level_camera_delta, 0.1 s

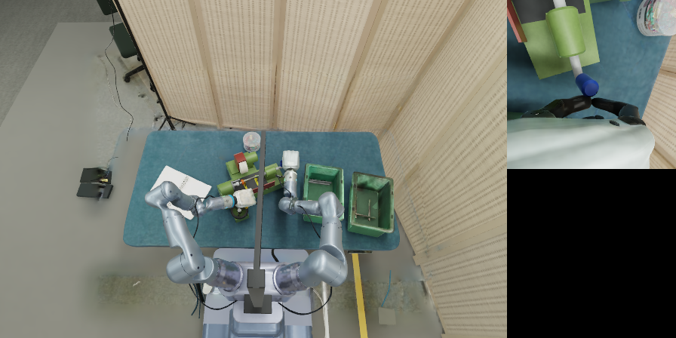R 145 1246 726, -5 94 34, -17 -34 92, 0, tips 2 108 95, -19 115 128, -26 79 87, -42 75 79, -59 69 78. L -61 1311 516, -6 100 7, 99 5 13, 17, tips 1 94 114, 21 114 143, 30 69 105, 44 68 91, 58 62 77. Camera 1407, -2 88 48, 100 2 0

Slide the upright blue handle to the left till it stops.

R489500496500499501500 L500500500500500500488m500500500l500500500
